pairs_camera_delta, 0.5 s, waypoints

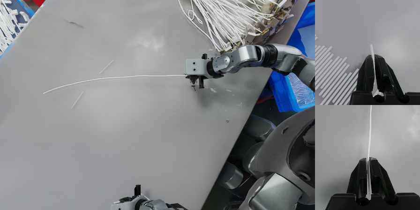R 112 -107 730, -59 10 80, -3 -99 10, 3. L -120 324 673, -68 17 71, -4 -98 20, 4. Camera 773, 0 -21 -98

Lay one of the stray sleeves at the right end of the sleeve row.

R: position x=+0 y=+0 z=+0 grip=-3 | L: position x=+89 y=-20 z=-13 rotation rx=+2.4 ry=-0.7 rz=+18.7 grip=-4
